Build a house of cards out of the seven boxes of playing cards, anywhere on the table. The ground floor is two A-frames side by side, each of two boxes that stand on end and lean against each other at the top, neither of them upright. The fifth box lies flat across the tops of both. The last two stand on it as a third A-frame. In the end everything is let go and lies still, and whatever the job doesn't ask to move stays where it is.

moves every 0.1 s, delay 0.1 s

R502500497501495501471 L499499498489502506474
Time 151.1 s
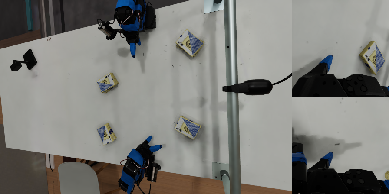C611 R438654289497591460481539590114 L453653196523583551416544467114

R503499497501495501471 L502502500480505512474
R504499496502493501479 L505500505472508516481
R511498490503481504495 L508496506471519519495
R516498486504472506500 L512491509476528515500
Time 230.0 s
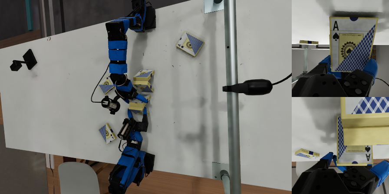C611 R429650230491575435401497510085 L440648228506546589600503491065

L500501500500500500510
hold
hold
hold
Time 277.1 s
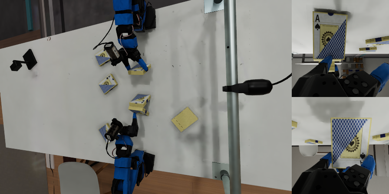C611 R435643262492554416400497508064 L429642222491563577600505507082

L471500486496484499500
L465500484496481500500
L465500484492487506500
L468501485488495511500
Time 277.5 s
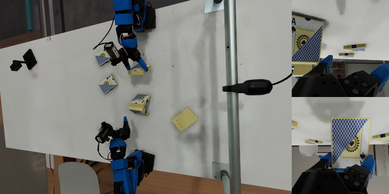C611 R435643262492554416400497508064 L416643215474569568595507529082

L472501489482509518500
L476503491475520523500
L478503493473527523500
L479504492471531522500
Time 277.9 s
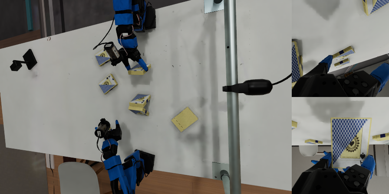C611 R435643262492554416400497508064 L406644211464575555593536510082

L480504491471533520500
L480504491471535517500
L481505489472535514500
L482506488473536512500
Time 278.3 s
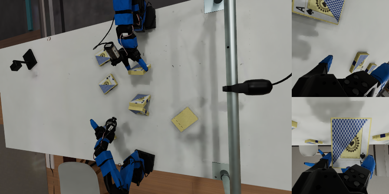C611 R435643262492554416400497508064 L397647207464586537562551440082

L483507486473538509500
L484506486475539506500
L485506484476539504500
L485506482478540502500
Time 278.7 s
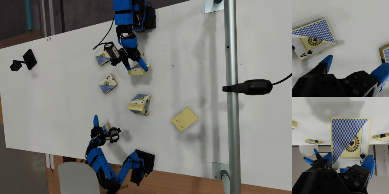C611 R435643262492554416400497508064 L391650201470593521508525403082

L485506480480541500500
L486505479482542498500
L488506478484541497500
L488506478487540496500
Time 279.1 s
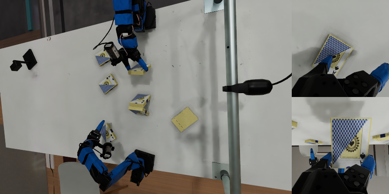C611 R435643262492554416400497508064 L385653192481598509447497415082

L491508481491531496500
L492510486494523496500
L496510491497513497500
L498508496499504499500
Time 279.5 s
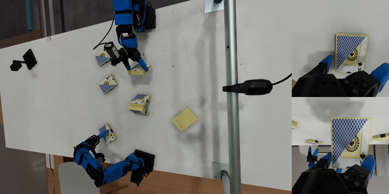C611 R435643262492554416400497508064 L381656185489599504417493445082

L500504498
L500502499
hold
hold
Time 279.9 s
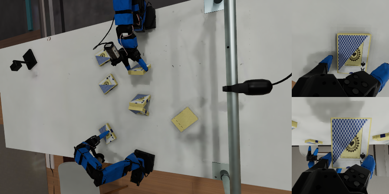C611 R435643262492554416400497508064 L380657184489599503415493447082

L500501499
L501503499
L502506500
L504509500
L505511500
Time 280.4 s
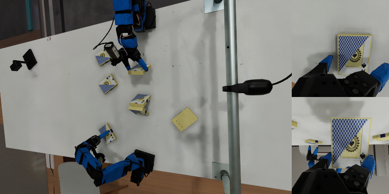C611 R435643262492554416400497508064 L380659184488599504416492447082

L505512500499500498500
L505511501
L505509501
L504508501
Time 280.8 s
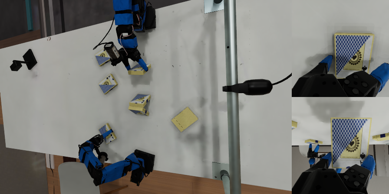C611 R435643262492554416400497508064 L381663184489599504415493447082

L504508501
L504507501
L505507501
L505506501
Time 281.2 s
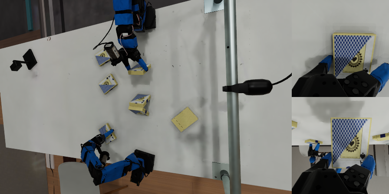C611 R435643262492554416400497508064 L381665184488599504416492447082

L506507501
L506507500499501497500
L507506500499501496500
L507506500499501496460
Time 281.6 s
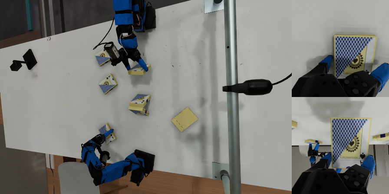C611 R435643262492554416400497508064 L381665184486599505416490447082

L507506500499500496460
L507506500499500496460
L505505499499500497460
L504505498499500497460
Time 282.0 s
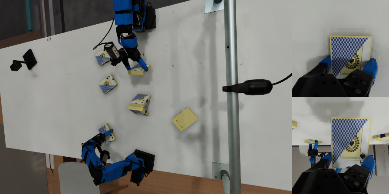C611 R435643262492554416400497508064 L381665185486599505415490448065

L504504498499500497460
L503504499
L503503499
L503503499
L502503499
L502502500
L502502500
L502502499
L502502499
L502503499
L502503499
L502502499
L502502500
L502502500
L502502499
L500498500500500500490
L499495500
L497487501501499503490
L494478503502499506490
L492472511503495505490
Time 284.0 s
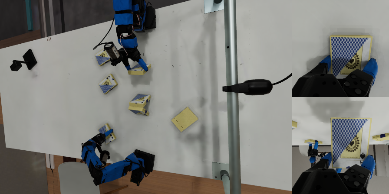C611 R435643262492554416400497508064 L382665185488599504415492448065

L487467520504491506490
L484473535505487505490
L485482545505482503490
L490493542504484503490
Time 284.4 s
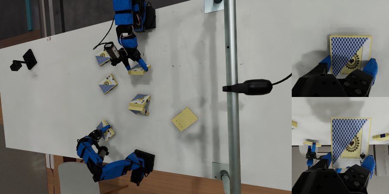C611 R435643262492554416400497508064 L383662192496600502426498433065

L490498535505487505490
L491498524504493506490
L493497516504499506490
L494495510504500505490
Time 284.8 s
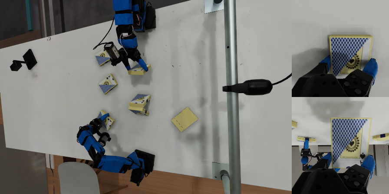C611 R435643262492554416400497508064 L381665202496600503438499422065

L495496508503501504490
L496495508503501504490
L496494506503501504490
L497494506502501504514
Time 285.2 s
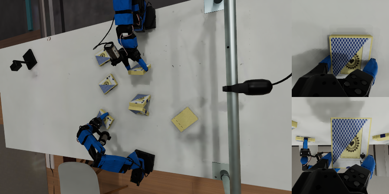C611 R435643262492554416400497508064 L380665203494600504439499421065

L497494506502501503514
L498495505502501503512
L498494505502501503500
L498495504502501502500
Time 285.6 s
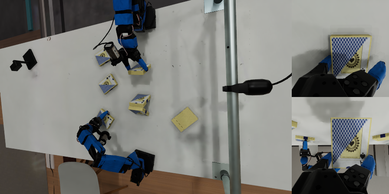C611 R435643262492554416400497508064 L380665204493600505439499421077

L499496503
L499497502
L498496501501500501508
L498496500501499501508
L498496497502499503505
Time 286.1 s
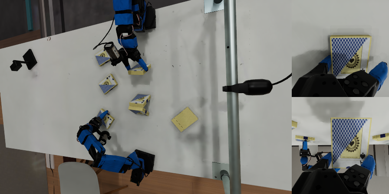C611 R435643262492554416400497508064 L380665204493600505439499421081

L498496494504498506500
L501495492506499509500
L502495491508499512500
L504496490508499514500
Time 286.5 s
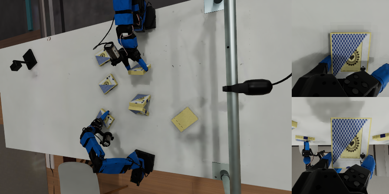C611 R435643262492554416400497508064 L381665203483598511439498421084

L505495491509500515500
L505495491508500514500
L503494492507500514500
L501494494506500511500
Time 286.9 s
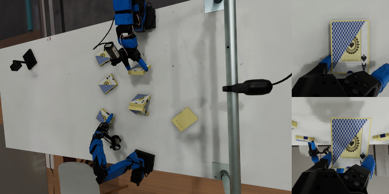C611 R435643262492554416400497508064 L385665201466592522438496421084

L498494495504499508500
L495493497503499505500
L494494498502499504500
L494494498501499503500
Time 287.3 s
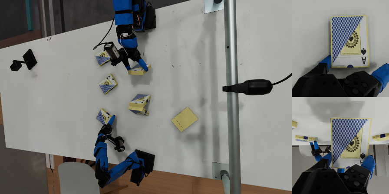C611 R435643262492554416400497508064 L386665200461588525438495422084

L494494498501499503500
L494494498501499503500
L495495499
L497497500
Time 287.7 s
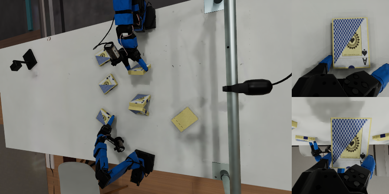C611 R435643262492554416400497508064 L385664200459587526438494421084

L498498500
L499499499
hold
hold
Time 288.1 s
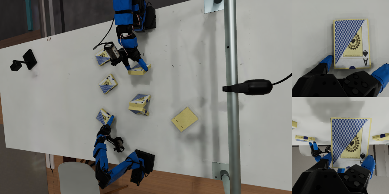C611 R435643262492554416400497508064 L385664199458587526439494421084

hold
L501501501
L501501501
L503502502500500499500
L505504502
L506506502501500499500
L507507501
L506505502
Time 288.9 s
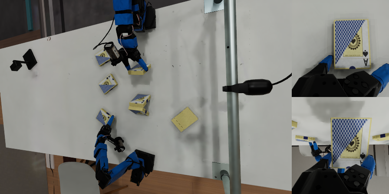C611 R435643262492554416400497508064 L385664199457586527439494421084

L505506501
L505508500
L506507500
L506506500
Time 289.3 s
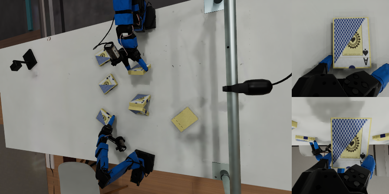C611 R435643262492554416400497508064 L385665200456585528440494420084

L507507500499501497500
L507507500498501497500
L506507499498501497500
L506507499498500497460
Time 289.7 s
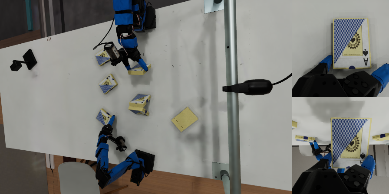C611 R435643262492554416400497508064 L385665200455585528440494420084

L507507499498501496460
L507507499498501497460
L506507499498500497460
L505506498498500497460
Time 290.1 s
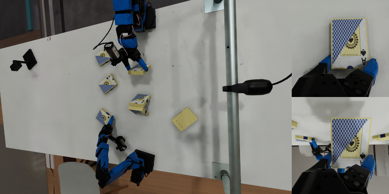C611 R435643262492554416400497508064 L385665200455584529439494421066

L505506498498500497460
L504505498
L504504499
L503503499
L503503499
L502503499
L502503499
L502503499
L502502499
L502503499
L502503499
L503503499
L503503499
L503503499
L502502499
L500499500500500500490
L499496501501500501490
L496488503503500505490
L493481506506500508490
L489473509508500511490
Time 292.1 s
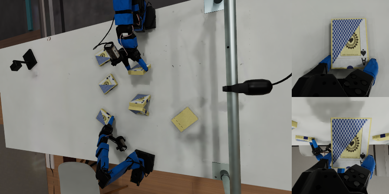C611 R435643262492554416400497508064 L386665200455584529439495421066

L485466512510499514490
L484458516515497515490
L484454518519495515490
L488454520523491510490
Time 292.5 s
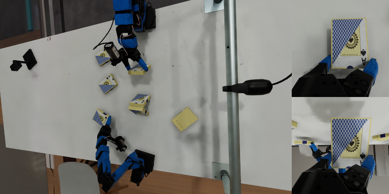C611 R435643262492554416400497508064 L385659202449579534443498418066

L491454522526489506490
L492456524528487502490
L493458524529485497490
L494460524529484493490
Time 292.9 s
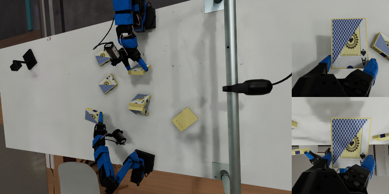C611 R435643262492554416400497508064 L384649209444570544462525411066

L494460524530483490490
L495461524530482489490
L496464523529483487490
L497464523528483486490
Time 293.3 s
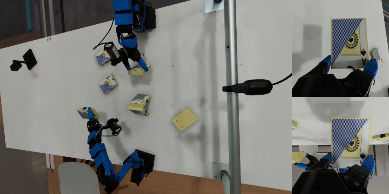C611 R435643262492554416400497508064 L384642218446567550498559419066

L499463523528483486490
L501463523528483485490
L503465523528484484490
L507466524527485483490
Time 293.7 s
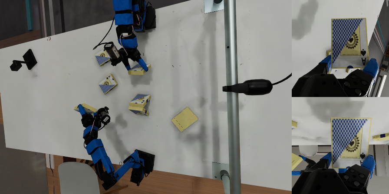C611 R435643262492554416400497508064 L384636226450567556539575446066

L511468524526485481490
L515469524525485480490
L517471524524486479490
L519471523523486478490
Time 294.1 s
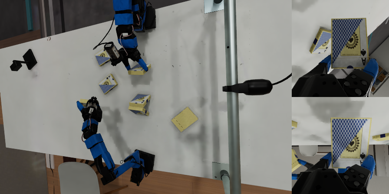C611 R435643262492554416400497508064 L390633235458567561575564481066

L520472522522485477490
L522471521521486477490
L524472521520487477490
L528475519516492481490
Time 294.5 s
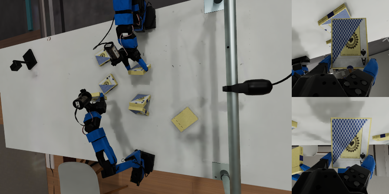C611 R435643262492554416400497508064 L398630244469568566594531513066

L530477518513497486490
L535482516509503492490
L537484514507508496490
L539486512506510498490
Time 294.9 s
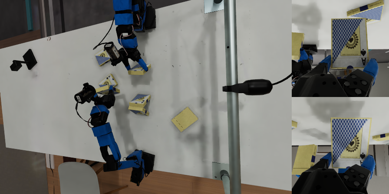C611 R435643262492554416400497508064 L412631250481571568598510517066

L538486511506511499490
L539486509506511499490
L538487507506510498490
L534488505505509498490
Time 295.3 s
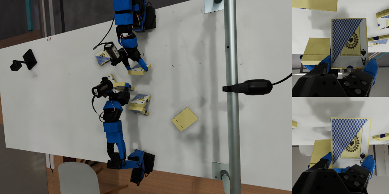C611 R435643262492554416400497508064 L428635253495574567600506502066

L530489504505509499490
L523489503505507500490
L518488502504506499490
L513490502504504499490
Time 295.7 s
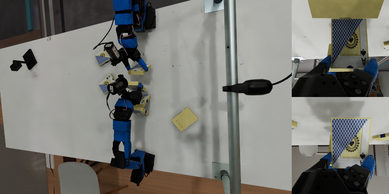C611 R435643262492554416400497508064 L439639253503577564599504490066

L509490503504502499490
L505490503504501499490
L503490503504501500490
L502485505506500499490
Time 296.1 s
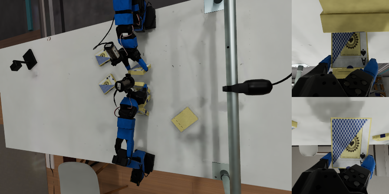C611 R435643262492554416400497508064 L442644253505581559599504487066

L502484505506500499490
L502480506508500499490
L502478506509500499490
L502478506509501499490
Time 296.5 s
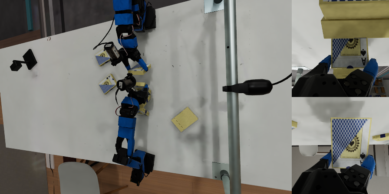C611 R435643262492554416400497508064 L443646252505582556599503487066

L502478505508501499490
L501479505508500499490
L501478506509500499490
L501483504507501500490
L501490502504500500490
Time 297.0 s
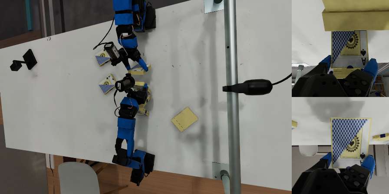C611 R435643262492554416400497508064 L443643253505580560599503487066

L500495501
L500496501
L500497501
L501498500
